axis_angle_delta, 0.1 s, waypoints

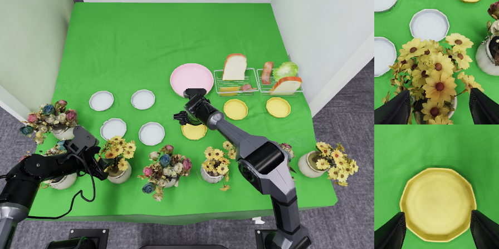R 441 -62 84, 32 -1 -95, -3 -100 0, 61. L 260 232 207, 47 -39 -79, -64 -76 -1, 55. Camera 12 -13 855, 47 -2 -88, -3 -100 1

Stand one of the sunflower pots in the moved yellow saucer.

right position: 1.9 -4.1 2.0; rotation: 0.28 0.94 0.16 0.6; gripper: 6.0
left position: 1.8 -1.5 -2.8; rotation: -0.52 0.65 0.55 0.4; gripper: 5.4
